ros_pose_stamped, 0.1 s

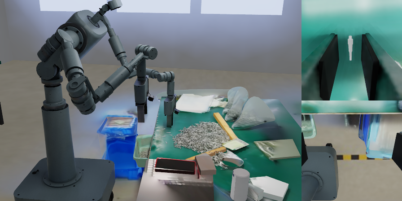R 393 -403 242, 2 2 -100, -2 -100 -2, 88. L 505 19 12, 0 -1 -100, -19 -98 1, 23. Camera 570 -1776 821, -9 93 -34, 99 10 0
right_pose: {position: {x: 0.3933, y: -0.4032, z: 0.2422}, orientation: {x: -1.000, y: 0.008, z: -0.009, w: 0.011}}
right_gripper: {position: 0.0878}
left_pose: {position: {x: 0.5052, y: 0.0193, z: 0.0122}, orientation: {x: 0.996, y: -0.094, z: -0.001, w: 0.007}}
left_gripper: {position: 0.0227}

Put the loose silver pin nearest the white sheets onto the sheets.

right_gripper: {position: 0.0872}
left_pose: {position: {x: 0.5049, y: 0.0195, z: 0.0129}, orientation: {x: 0.995, y: -0.095, z: 0.002, w: 0.005}}
left_gripper: {position: 0.0213}
